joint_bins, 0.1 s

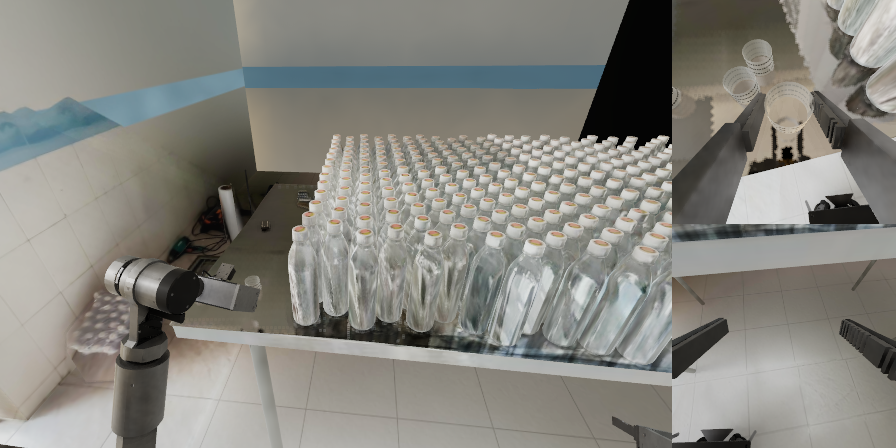R joints 108 -72 -74 -125 22 98 -1, 517 -409 -4, 73 -2 -68, -3 -100 0, 92. L joints -112 -105 109 -131 19 112 -3, 597 333 57, 69 -4 -72, -7 -100 0, 37. Torso joints 627. Base. Head 14 30. Camera 134 11 535, 84 21 -50, 23 -97 -1

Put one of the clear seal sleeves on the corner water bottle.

128 128 128 128 128 128 128 255 113 126 128 128 127 141 128 96 128 128 128 128 128 128
